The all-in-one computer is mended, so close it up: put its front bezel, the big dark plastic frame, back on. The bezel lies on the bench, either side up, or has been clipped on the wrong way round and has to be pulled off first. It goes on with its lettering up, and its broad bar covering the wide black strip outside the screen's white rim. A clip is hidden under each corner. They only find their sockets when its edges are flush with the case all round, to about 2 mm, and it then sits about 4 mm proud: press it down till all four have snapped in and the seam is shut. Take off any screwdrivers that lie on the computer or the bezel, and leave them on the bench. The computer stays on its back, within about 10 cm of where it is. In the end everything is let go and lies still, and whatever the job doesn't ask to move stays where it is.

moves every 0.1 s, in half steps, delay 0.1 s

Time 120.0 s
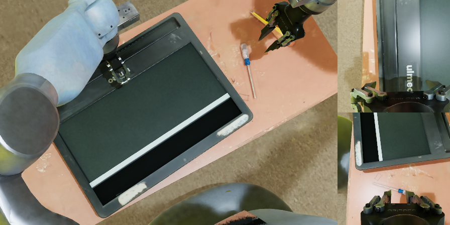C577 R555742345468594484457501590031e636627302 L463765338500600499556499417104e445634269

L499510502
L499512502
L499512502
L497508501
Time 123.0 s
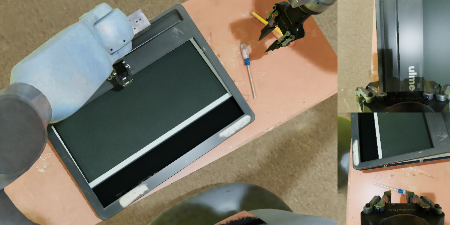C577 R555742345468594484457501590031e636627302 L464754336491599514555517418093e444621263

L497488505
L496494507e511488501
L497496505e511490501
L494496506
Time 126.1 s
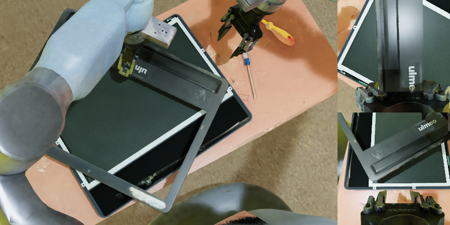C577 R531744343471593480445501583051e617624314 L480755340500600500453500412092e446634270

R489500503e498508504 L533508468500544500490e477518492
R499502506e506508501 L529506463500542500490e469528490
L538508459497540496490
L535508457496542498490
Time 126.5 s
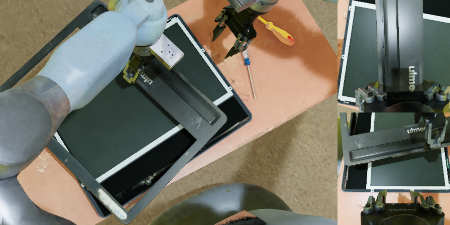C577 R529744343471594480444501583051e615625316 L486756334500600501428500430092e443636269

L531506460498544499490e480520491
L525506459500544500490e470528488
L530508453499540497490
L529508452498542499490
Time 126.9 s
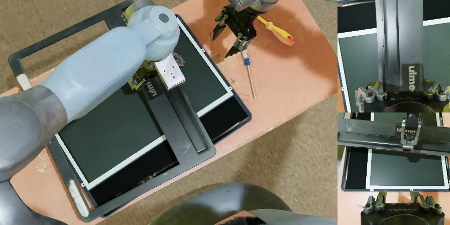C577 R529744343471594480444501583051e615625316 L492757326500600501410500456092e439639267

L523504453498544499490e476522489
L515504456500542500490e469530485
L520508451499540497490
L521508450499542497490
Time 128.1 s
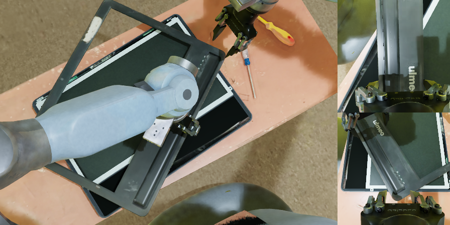C577 R529744343471594480444501583051e615625316 L500761300501600500412501548092e431641261

L490504447500542504490
L497506448499542502490
L497506446500542500490e519458499
L495508459499534502490e520466502
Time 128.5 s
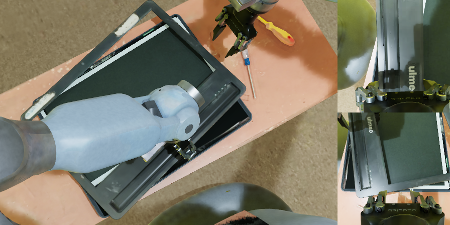C577 R529744343471594480444501583051e615625316 L500762290501600500431500573092e436630262

L496510466497526501490
L499510481500514500490
L499510486500506500490e529474509
L499508493e531472510
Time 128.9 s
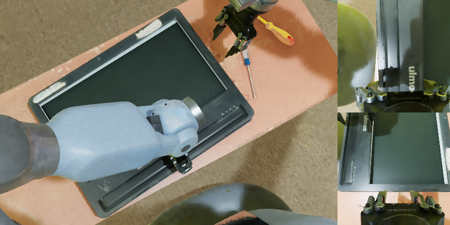C577 R529744343471594480444501583051e615625316 L500764285500600500443501582092e438626262

L494502499
hold
hold
hold
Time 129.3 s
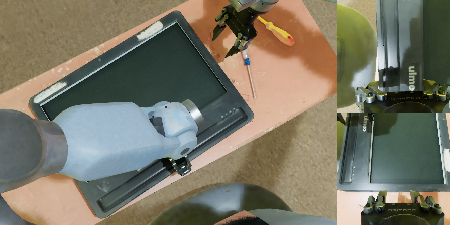C577 R529744343471594480444501583051e615625316 L499764284500600500444500583092e442623263

L502504501
L502508501
L502512501e518496510
L502510501e520492509
L497506501
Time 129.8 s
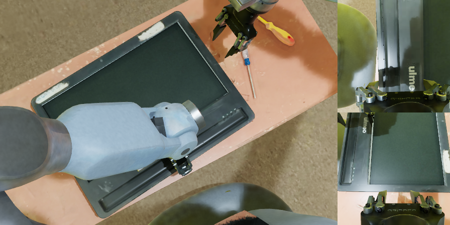C577 R529744343471594480444501583051e615625316 L500766284500600500445500583092e443623264

L497506501
L500504500
hold
hold
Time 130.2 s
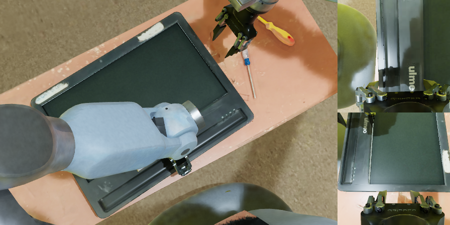C577 R529744343471594480444501583051e615625316 L500767284500600500444500583092e444623265

hold
hold
L501502503500498500490
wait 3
Le508494502
Le508494502
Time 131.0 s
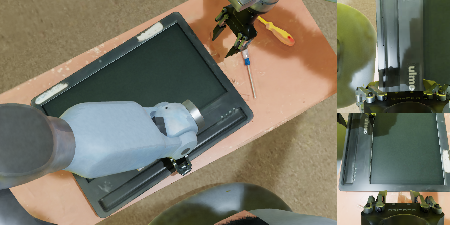C577 R529744343471594480444501583051e615625316 L500767284500600500444500583092e444623265

hold
hold
hold
L498500499502500501514
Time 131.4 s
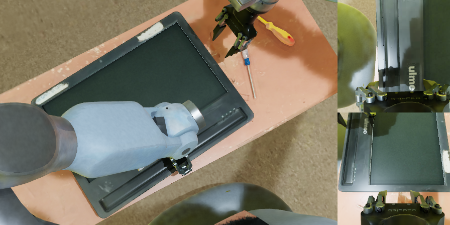C577 R529744343471594480444501583051e615625316 L500767284500600500444500583092e445623265

L498500499502500501511
L499500497499500502509
hold
hold
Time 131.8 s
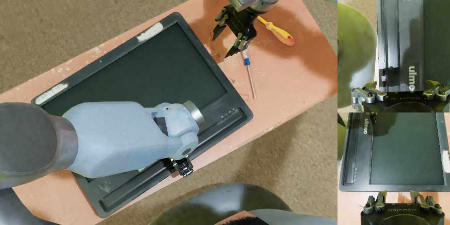C577 R529744343471594480444501583051e615625316 L500767284499600500444500583102e446622265

hold
hold
R496526495500500500482 L485478499
R490550492500500500482 L469456499
R491568488500500500466 L436456499500500500471
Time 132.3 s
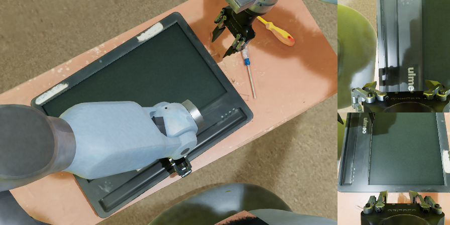C577 R528747343471594480444500583041e614627317 L498764284499600500444500583102e444620263

R490570490500500500475 L413466496500500500471
R493556492498500499473 L393480492500498500460e463452439
R494542494500500500485 L386488492500498500468e477452442
R495520502502500501495 L375492491501498503460
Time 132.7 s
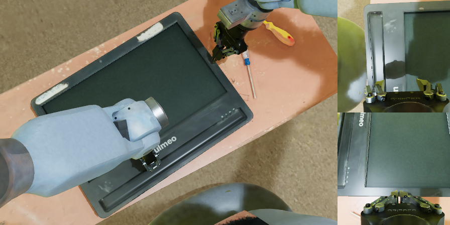C577 R527759341471594480444501583003e610632320 L480758284500600500445500583063e436612252

R498508499 L376492494501496503465
L378494495500496500460e482472454
L377494496500498500469e488474459
L379494496501498503483
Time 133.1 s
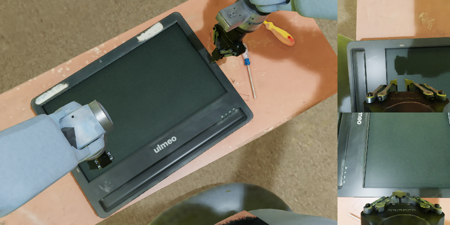C577 R526761341471594480444500583000e609633321 L456757282500600500445500583009e431606241

L394494497
L424496497
L445498500
L475510500
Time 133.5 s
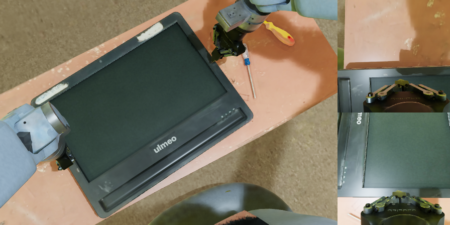C577 R526761341471594480444500583000e609633321 L438756281499600500444499583000e427605235

L490522501
L500526500
L500522500
L502512501
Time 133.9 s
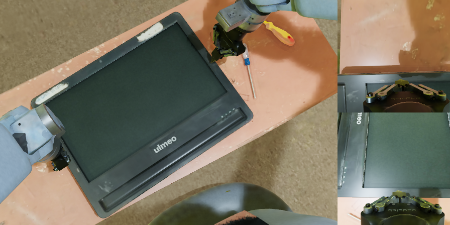C577 R526761341471594480444500583000e609633321 L435760281499600500444499583000e426607236

L502506501
hold
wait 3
R503506499 L499508502
R503512499 L499512502
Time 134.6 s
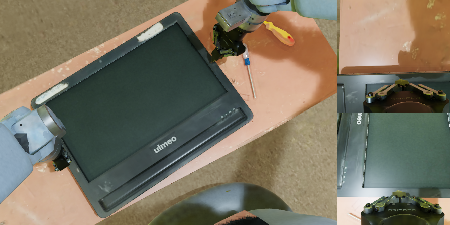C577 R526761341471594480444500583000e609633321 L436761281499600500444499583000e426608237

R503512499 L498510499
R503510499498502499500 L499508502
R504510500 L499510502
R503508499 L500508500
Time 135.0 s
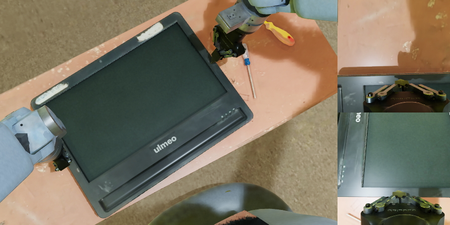C577 R526764341471594480444500583000e608634321 L435763281499600500444499583000e425609238

R500506500 L500506500
R500506500 L500506500
R501506498 L500508500
R501508498 L500508500
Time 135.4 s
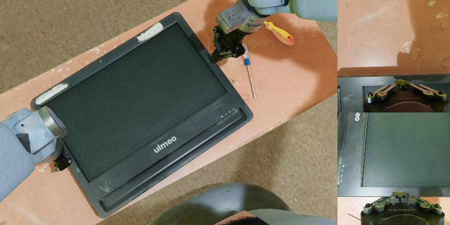C577 R526765341471594480444500583000e608635321 L435764281499600500444499583000e425610238

R501508498 L500508500
R503508499 L500504500
R504508497
R504504497
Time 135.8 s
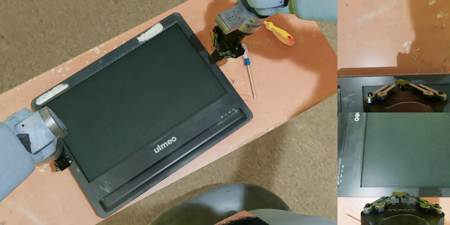C577 R526765341471594480444500583000e608635322 L435765281499600500444499583000e425611239

R504504497
R504504497
R503504499
R503504499
R503502499
R504502497
R504504497
R503504499
R503502499
R504502497
R504504497
R503484499 L498484499
R504464500 L498464499
R504446502499500502523 L495448497500500500523
R504442505499500502523 L492446493498498499523
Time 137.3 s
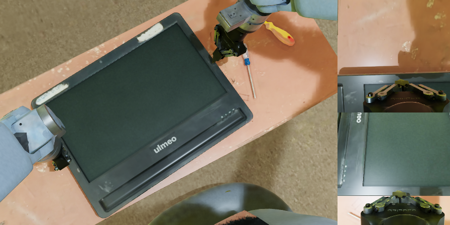C577 R527761342472594480444501583002e609633321 L435761281499600500444499583002e426608236

R511444506500500500540 L487446491500498500540
R511444508500500500532 L485448490500500500534
R510450508499500502540 L486452488500500500540
R510454508499500502536 L488456493500500500537
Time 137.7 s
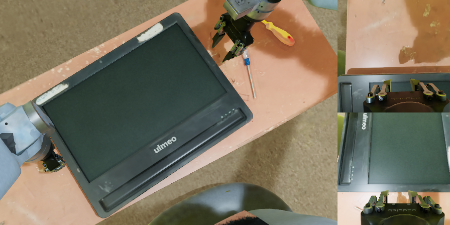C577 R529751343472594480444501583049e613628318 L433750280500600500444500583047e428601230

R507466504500500500528 L492468493500500500529
R504474502502500501514 L494480494500500500516
R502486496500500500505 L499490493500500500506
R501494498 L500496496
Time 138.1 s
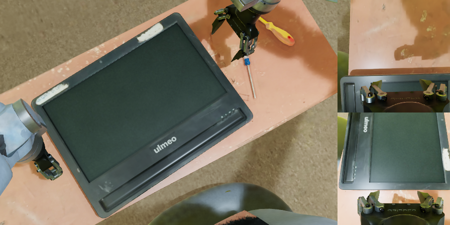C577 R531745344471594480444500583082e616626316 L431744279499600500444500583082e429597226

R499496497
R499496497
R499496497
R499496497
hold
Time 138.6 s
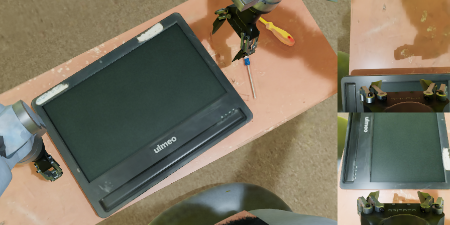C577 R531745344471594480444501583082e616626315 L431744279499600500444500583082e429596225

hold
hold
hold
hold
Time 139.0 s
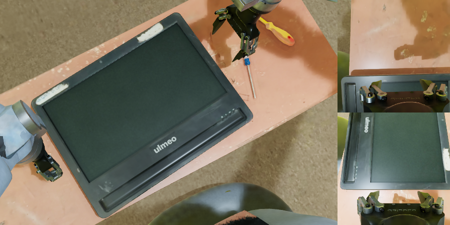C577 R531745344472594480444501583082e616626315 L431744279499600500444500583082e429596225

hold
hold
hold
hold
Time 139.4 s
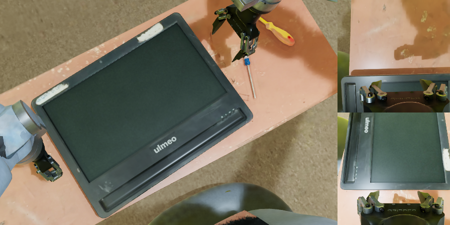C577 R531745344471594480444501583082e616626315 L431744279499600500444500583082e429596225

hold
hold
hold
hold
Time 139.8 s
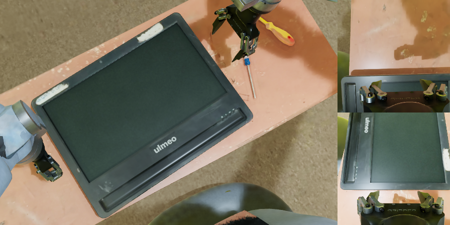C577 R531745344471594480444501583082e616626315 L431744279499600500444500583082e429596225

done
